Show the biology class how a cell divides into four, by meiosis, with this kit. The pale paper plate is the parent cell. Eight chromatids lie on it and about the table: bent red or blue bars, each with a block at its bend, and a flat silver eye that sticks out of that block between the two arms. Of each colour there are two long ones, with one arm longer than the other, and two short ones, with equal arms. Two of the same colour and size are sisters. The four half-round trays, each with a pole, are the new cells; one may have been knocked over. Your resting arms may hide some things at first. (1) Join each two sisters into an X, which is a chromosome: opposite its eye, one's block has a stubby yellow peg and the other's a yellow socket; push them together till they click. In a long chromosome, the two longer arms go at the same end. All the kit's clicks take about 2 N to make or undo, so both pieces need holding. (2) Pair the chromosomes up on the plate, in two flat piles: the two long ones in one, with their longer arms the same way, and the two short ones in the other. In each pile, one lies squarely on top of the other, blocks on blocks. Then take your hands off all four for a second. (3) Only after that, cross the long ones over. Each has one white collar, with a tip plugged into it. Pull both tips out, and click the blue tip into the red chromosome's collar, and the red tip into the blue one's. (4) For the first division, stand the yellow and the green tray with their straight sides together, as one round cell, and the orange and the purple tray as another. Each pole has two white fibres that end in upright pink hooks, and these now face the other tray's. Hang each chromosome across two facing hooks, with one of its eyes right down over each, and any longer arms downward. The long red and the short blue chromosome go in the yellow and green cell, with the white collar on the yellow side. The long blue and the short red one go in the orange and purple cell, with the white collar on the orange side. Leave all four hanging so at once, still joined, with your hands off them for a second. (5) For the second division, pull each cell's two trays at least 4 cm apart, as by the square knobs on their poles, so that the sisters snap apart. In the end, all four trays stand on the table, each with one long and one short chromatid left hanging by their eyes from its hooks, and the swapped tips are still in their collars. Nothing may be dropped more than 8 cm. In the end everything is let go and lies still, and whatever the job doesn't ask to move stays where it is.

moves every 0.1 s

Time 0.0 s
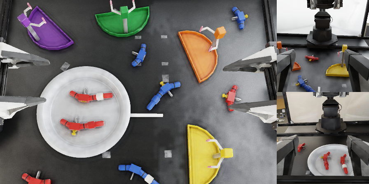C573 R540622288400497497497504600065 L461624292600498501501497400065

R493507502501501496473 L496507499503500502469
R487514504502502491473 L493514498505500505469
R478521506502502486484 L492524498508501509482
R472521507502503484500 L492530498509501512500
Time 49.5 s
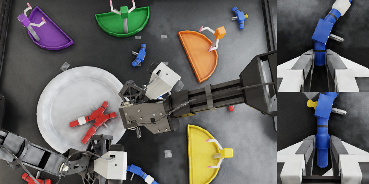C573 R514700304532586539577501437018 L493702256560580498498499400014

hold
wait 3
L500490499
L500481500
L500475502503502496490
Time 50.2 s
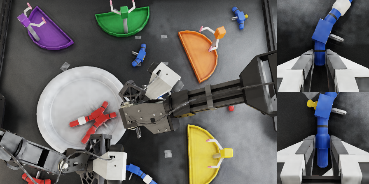C573 R514700304532586539577501437018 L492699257559581499497501400014

L499473503505503493490
L495478504508507490490
L492482506510509489490
L491485507509511488490
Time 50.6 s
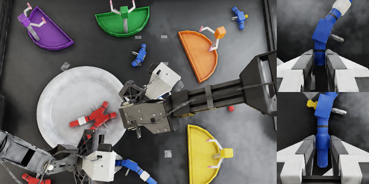C573 R514700304532586539577500436018 L490694260567574502493510401014

L491487508509511488490
R500496500 L491488509507511489490
R500492500 L490489510505511489490
R499487501 L490490511503511490490
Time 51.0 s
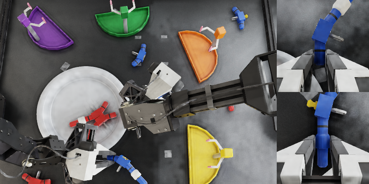C573 R515700304533586539577499436018 L486691263576565498483517403014

R498482501 L492490513501510490490
R495476498501498504490 L491491514498509492490
R493472495502496506490 L490492513496509493490
R492474489503493508490 L490493513494508494490
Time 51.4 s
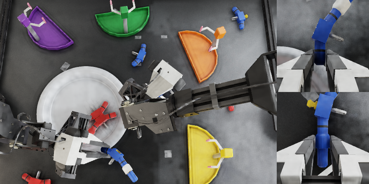C573 R514695303531586541578502438018 L482689268580559487475514404014

R493478483504491507490 L490493513493508495490
R493482479505490507490 L489493512492508497490
R493484478505490507490 L489494512490507499490
R493485479505490507490 L488495511489507501490
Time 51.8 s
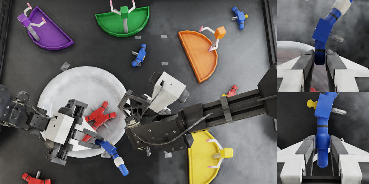C573 R512691297520585548585510448018 L478687272579555474468502405014

R492485480504490507490 L488495511489506501490
R492486480504490507490 L487495511490507503490
R492487479504490508490 L487495511490507504490
R492487477504489508490 L488496512491507506490
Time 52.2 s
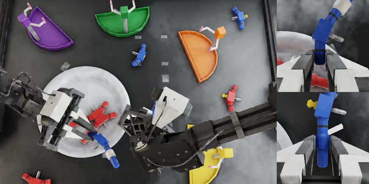C573 R510688289509584554589517458018 L473686276574555461462487408014

R492488477504489507490 L487497512491508507490
R492488477504489507490 L490495512494509508490
R492488478504490508490 L491493513496510509490
R492488477503490508490 L492493513500512510490
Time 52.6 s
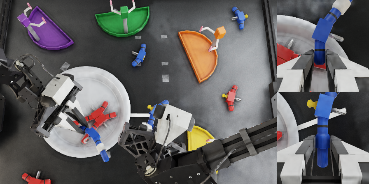C573 R508687281496581558592525471018 L468686280562560449456473414014

R493488477503490508490 L491494514503514511490
R492487476503490508490 L491495514508515512490
R491488476503489508490 L492495514511515512490
R490489475502489508490 L494496514513515511490
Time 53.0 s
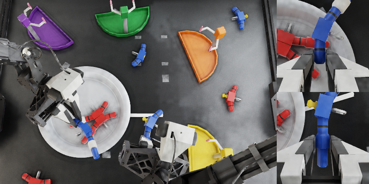C573 R506685273483578560593533483018 L463685284541574446447471420014

R490489475502490508490 L494496513514515511490
R489490475502490508490 L495495511516514510490
R488490474502489508490 L496495509517513509490
R484496475502490508490 L508495505510515506490
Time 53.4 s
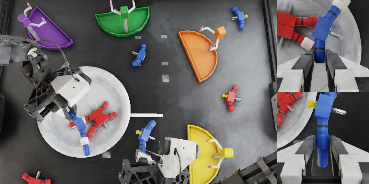C573 R503683265471575559591540494018 L460685288522587456438477425014

R481501478503491508490 L519495501503518505490
R481508490503494506490 L526498500498519506490
R483511501503496504490 L528499498496520506490
R484510508503498503490 L530499498496520506490
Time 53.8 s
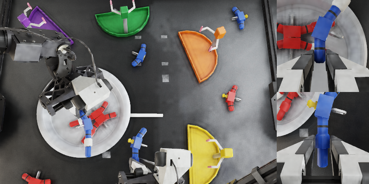C573 R498687261463572559589545502018 L466684289504588452426471440014

R485509512503500503490 L530499497496521506490
R485506514503501503490 L529498497496521506490
R486504512502500503490 L528498496496520505490
R489500508501500503490 L520498497497514503490
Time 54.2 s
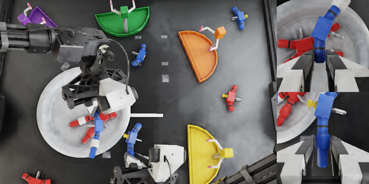C573 R495691265462569562589546503018 L475684288485585450417462459014

R490497505 L518498496497512503490
R490495504 L518498496497512502490
R489495504500500503490 L518498496497511502490
R490496505 L515497496497509501490
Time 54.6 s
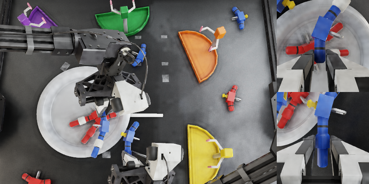C573 R494691266462568562588547503018 L479685288474583451415457471014

R491495504 L514496496497508501490
R492494503 L513496496497508500490
R491493503 L514497496497508500490
R491494503 L514497496497508500490
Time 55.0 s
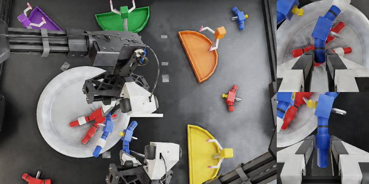C573 R492690266461568562588548503018 L482685288468581452414453479014

R492493503 L512497496498507500490
R493494503 L508497496498504499490
R495496503 L506496496498502498490
R495496503 L505496496499502498490
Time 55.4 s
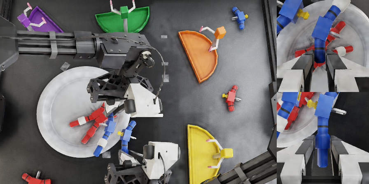C573 R492690267461568562588548503018 L483685288465581452414452482014

R495496503 L505496497
R495496502 L505496497
R496496502 L504497497
R497498501 L503498497
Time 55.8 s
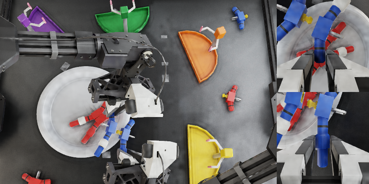C573 R491689267461568562588548503018 L484684288465581452413453483014

L501499498
hold
hold
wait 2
R503499501499499500490
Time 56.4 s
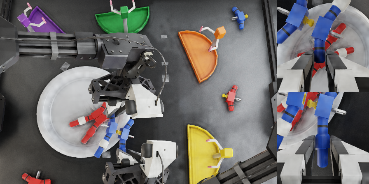C573 R490689267460568562587548503018 L484684287465581452413453484014

R506500502499498500490
R509499503499497500490
R506495503
R502493503
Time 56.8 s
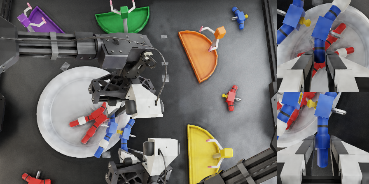C573 R492690268459569560588548506018 L484684287465581452413453484014

R499493502
R498494502
R499493501
R499493500
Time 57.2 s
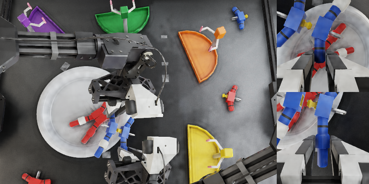C573 R491690268459569560588548506018 L484684287465581452413453484014

R500494499
R500494500
R500494499
R500494499
R500494499
R500496500
R500497499
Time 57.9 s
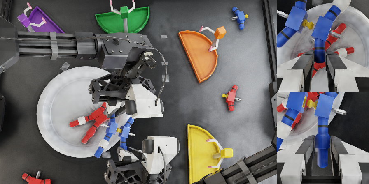C573 R491688268459569560587548505018 L484684287465581452413453484014

hold
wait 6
R499499500
R497497500
R496496501
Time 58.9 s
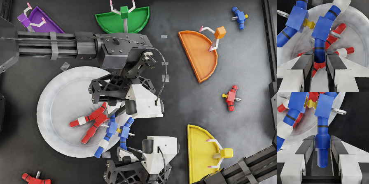C573 R491688268459569560588548505018 L484684287465581452413453484014

R496497502
R495497503
R495497503
R495497503
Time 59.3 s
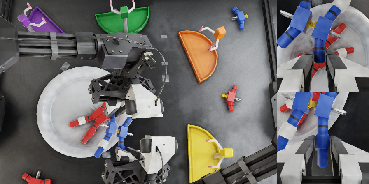C573 R490687268459569559588548505018 L484684287465581452413453484014

R495497503
R493497503
R492496505
R490495506
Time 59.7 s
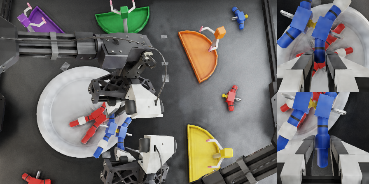C573 R489686268459570559588548504018 L484684287465580452413453484014

R489494506
R490495506
R491495505
R494498505
